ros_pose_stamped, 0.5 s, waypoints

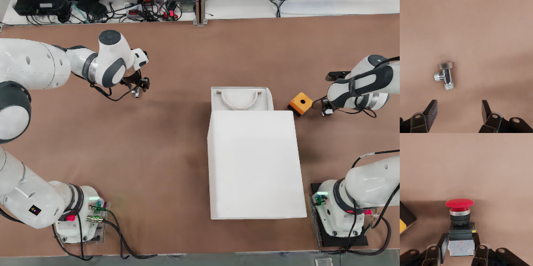R 390 -579 38, 0 -1 -100, 1 -100 1, 36. L 489 302 104, 9 2 -100, -20 -98 -4, 61. Camera -95 12 1038, 36 1 -93, -2 -100 -2
right_pose: {position: {x: 0.3900, y: -0.5786, z: 0.0381}, orientation: {x: 1.000, y: 0.003, z: -0.001, w: 0.004}}
right_gripper: {position: 0.0358}
left_pose: {position: {x: 0.4886, y: 0.3022, z: 0.1041}, orientation: {x: -0.994, y: 0.103, z: -0.046, w: 0.013}}
left_gripper: {position: 0.0611}

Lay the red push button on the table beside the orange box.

right_pose: {position: {x: 0.4009, y: -0.5786, z: 0.0355}, orientation: {x: 1.000, y: 0.007, z: 0.001, w: 0.003}}
right_gripper: {position: 0.0002}
left_pose: {position: {x: 0.5000, y: 0.3252, z: 0.1028}, orientation: {x: -0.998, y: 0.041, z: -0.052, w: -0.001}}
left_gripper: {position: 0.0614}
